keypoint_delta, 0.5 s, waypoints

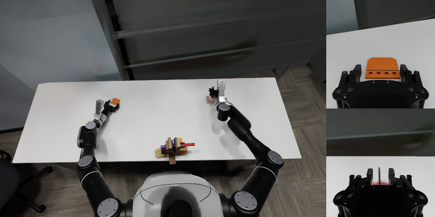R 322 1037 636, 4 44 90, 100 -4 -3, 26. L -378 1147 591, 34 34 88, 93 0 -36, 65. Camera 1159, -2 90 43, 100 2 0

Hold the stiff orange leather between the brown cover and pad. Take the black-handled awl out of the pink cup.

R502509508495500500504499500 L500499499504502497496502500
